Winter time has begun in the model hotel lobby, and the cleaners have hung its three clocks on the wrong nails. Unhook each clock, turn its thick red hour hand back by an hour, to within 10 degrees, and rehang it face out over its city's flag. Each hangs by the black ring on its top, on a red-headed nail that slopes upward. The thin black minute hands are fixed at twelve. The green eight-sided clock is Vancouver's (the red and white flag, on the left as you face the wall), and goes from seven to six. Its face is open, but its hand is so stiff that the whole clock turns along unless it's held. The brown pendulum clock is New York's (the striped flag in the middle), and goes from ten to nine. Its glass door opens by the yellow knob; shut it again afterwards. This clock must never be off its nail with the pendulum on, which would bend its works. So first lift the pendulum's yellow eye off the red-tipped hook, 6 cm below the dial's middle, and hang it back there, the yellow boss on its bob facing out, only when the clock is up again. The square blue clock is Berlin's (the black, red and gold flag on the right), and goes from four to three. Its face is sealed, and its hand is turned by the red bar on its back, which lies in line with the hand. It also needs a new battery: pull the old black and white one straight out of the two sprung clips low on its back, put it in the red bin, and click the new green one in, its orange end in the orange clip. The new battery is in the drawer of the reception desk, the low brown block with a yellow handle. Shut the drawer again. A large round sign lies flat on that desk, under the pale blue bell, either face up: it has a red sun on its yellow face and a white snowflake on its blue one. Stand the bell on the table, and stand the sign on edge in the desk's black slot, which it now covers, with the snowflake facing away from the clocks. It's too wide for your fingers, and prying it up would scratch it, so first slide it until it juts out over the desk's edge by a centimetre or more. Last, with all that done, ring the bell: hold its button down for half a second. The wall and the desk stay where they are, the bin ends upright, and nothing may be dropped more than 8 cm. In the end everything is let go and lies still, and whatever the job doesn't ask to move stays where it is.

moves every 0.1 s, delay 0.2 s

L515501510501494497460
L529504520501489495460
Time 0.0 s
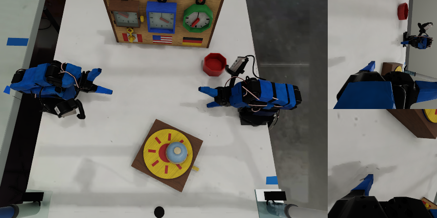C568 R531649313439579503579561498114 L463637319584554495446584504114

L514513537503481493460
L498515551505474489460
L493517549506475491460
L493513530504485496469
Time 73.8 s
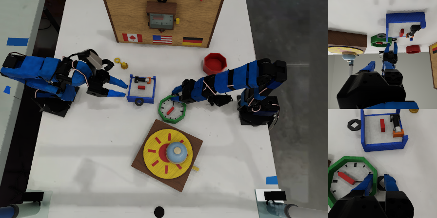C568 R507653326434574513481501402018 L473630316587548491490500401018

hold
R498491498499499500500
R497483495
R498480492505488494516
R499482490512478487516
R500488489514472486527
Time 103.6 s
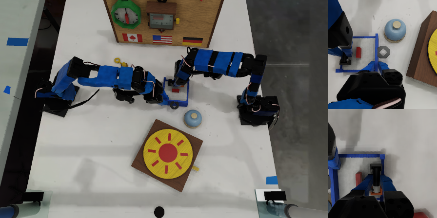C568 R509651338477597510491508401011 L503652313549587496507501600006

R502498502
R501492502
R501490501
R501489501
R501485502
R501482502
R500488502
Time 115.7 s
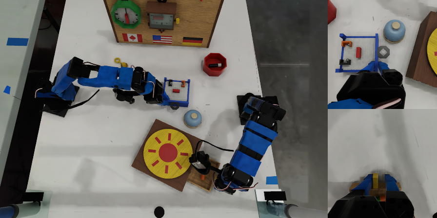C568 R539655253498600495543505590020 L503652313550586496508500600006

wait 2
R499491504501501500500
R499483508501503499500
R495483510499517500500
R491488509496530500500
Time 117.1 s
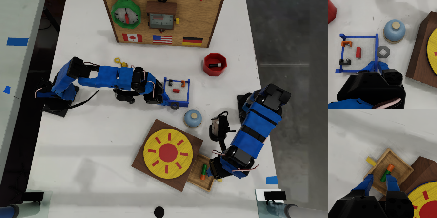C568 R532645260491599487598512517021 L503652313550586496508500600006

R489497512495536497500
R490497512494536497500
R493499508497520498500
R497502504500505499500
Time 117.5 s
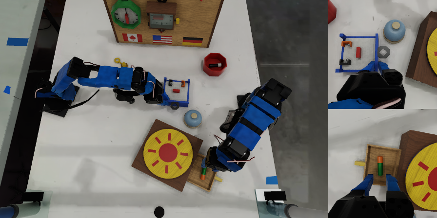C568 R528643264486598484593507465021 L503652313550586496508500600006

R498502503
R498502503
R498502503
R498502503
R499501502
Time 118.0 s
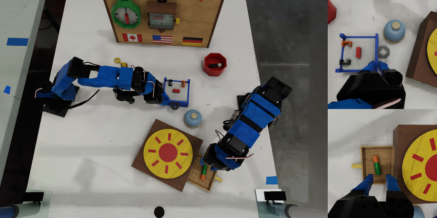C568 R527642265485597484589506455021 L503652313550586496508500600006

hold
hold
hold
hold
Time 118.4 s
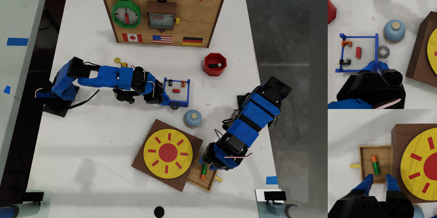C568 R527642266485597484589506454021 L503652313550586496508500600006

R501506492508491495500
R502511485515481490500
R500513486511485492500
R501516491507492494500
R502511496505496496500
R502501496
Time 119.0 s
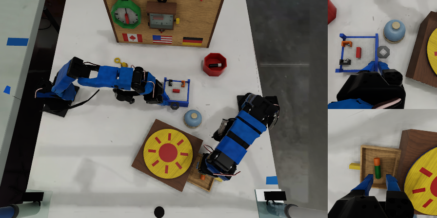C568 R526648263499600499595501468021 L503652313550586496508500600006

R502498497
R503500497
R503500497
R502499497
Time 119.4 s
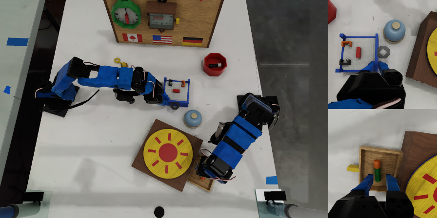C568 R526650263501600502595500469021 L503652313550586496508500600006

hold
hold
hold
hold
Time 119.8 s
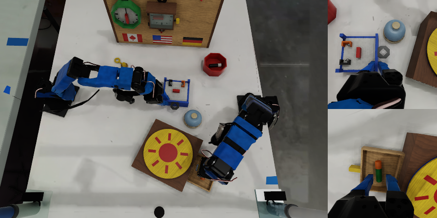C568 R527650262501600502596500470021 L503652313550586496508500600006

hold
R501509500
R502518500501500499500
R498516502501501499496
R492510503
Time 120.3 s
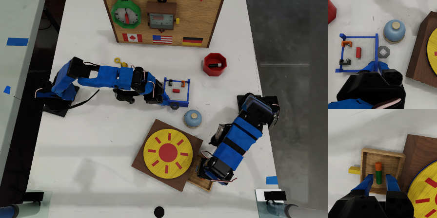C568 R527652261500600501596500471021 L503652313550586496508500600006

R494505503500502500480
R496502503500502500482
R498501502500502500490
R498501502500502500490
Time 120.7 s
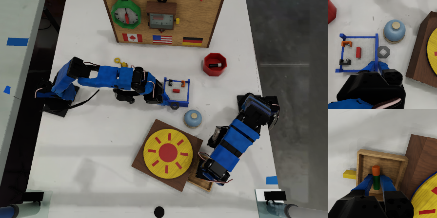C568 R526655262501600503596500472011 L503652313550586496508500600006

R498502502500502500490
R498491502499502501490
R498479501497501502490
R494466512490493509490
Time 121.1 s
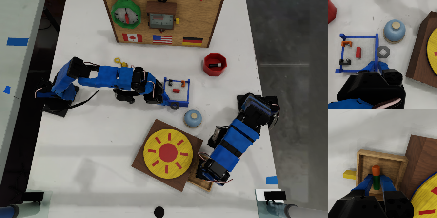C568 R526655262501600503596500472011 L503652313550586496508500600006

R489458523484486517490
R491457534486483521490
R493456536489482526490
R492463537497480527490
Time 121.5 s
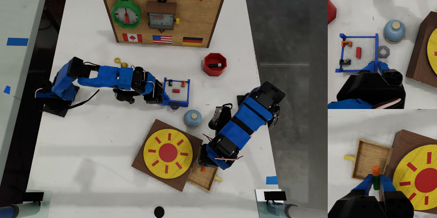C568 R523640268484598485598513485011 L503652313550586496508500600006

R490470538505479527490
R485487538516479517490
R481501539523478509490
R482511539526477500490
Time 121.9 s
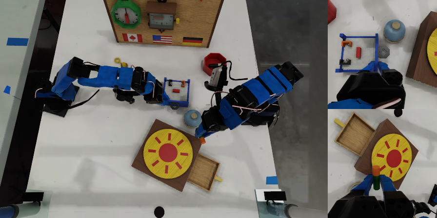C568 R519625283457587475586548517011 L503652313550586496508500600006

R483514540525476496490
R485515542522475492490
R488515543519473490490
R492515546516471489490
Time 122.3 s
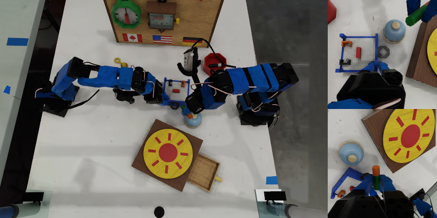C568 R512631299464593492571533563011 L503652313550586496508500600006

R495515547513470488490
R499515548509470487490
R503516547505469486490
R503519532501479489490
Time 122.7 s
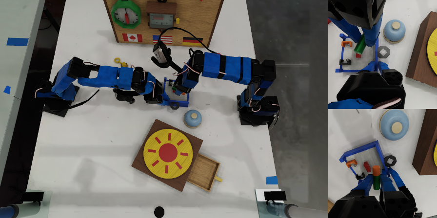C568 R510638319483599502536505593011 L503652313550586496508500600006

R501522517499490493490
R500513506499496496490
R499502503
R498497501
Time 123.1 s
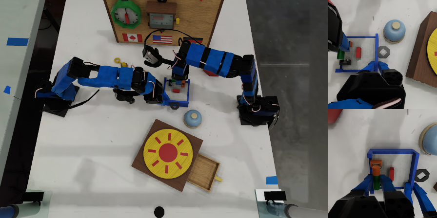C568 R512647330499600499510501600011 L503652313550586496508500600006

R499498501
hold
hold
hold
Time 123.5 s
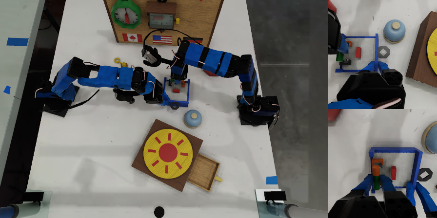C568 R511647331498600500510500600011 L503652313550586496508500600006

R500502499500499500490
R500505496
R501506496500498499490
R501507498
R500506499
R500507498
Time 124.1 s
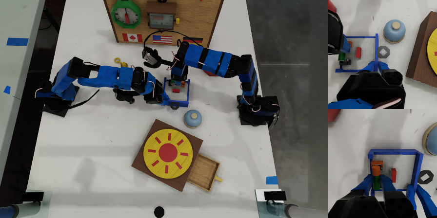C568 R511649330499600499510501600011 L503652313550586496508500600006

R500507498
R501507498
R501509498
R501511498
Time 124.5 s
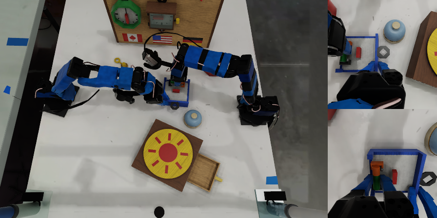C568 R511650331498600500510500600011 L503652313550586496508501600006

R502509498499499498514
R502505498499499498507
R502504498500499499505
R502504498
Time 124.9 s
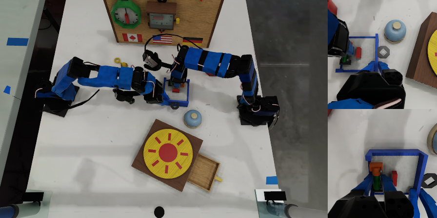C568 R511652331496600500510500600015 L503652313550586496507501600006

R502504498
R502505498
R502500501
R502496504499501498500
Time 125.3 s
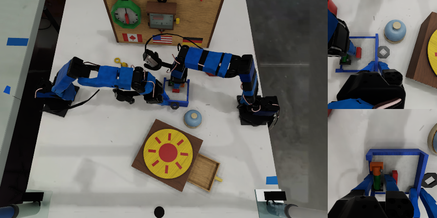C568 R511652331496600501510500600018 L503652313550586496507501600006

R500484504
R499473503501501502500
R492479499503515511500
R488491493503530516500
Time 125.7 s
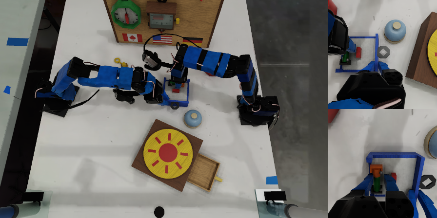C568 R512650330502600498509501600018 L503652313550586496507501600006

R494498494501520509482
R498497496500504503482
R498495500501501503492
R498496500
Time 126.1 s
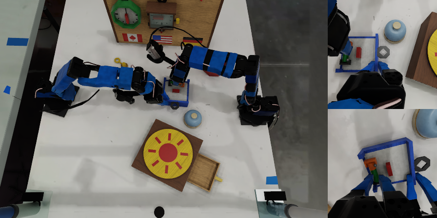C568 R509647329490599502534501594005 L503652313550586496507501600006

R497496500
R497495500
R498500500
R500507499500500500500
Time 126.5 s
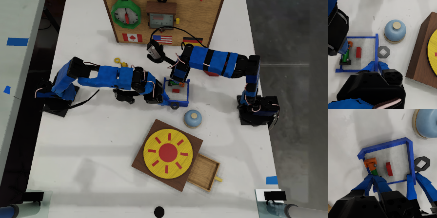C568 R509647329489599503534501594000 L503652313550586496507501600006

R501510499
R500509500
R500509500
R501510499
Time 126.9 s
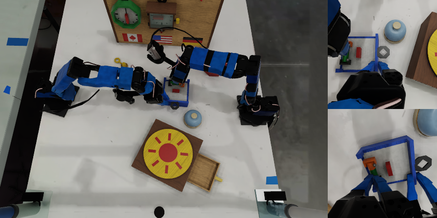C568 R509649329487599503534501594000 L503652313550586496507501600006

R502508499
R503507499
R503506499
R503506499
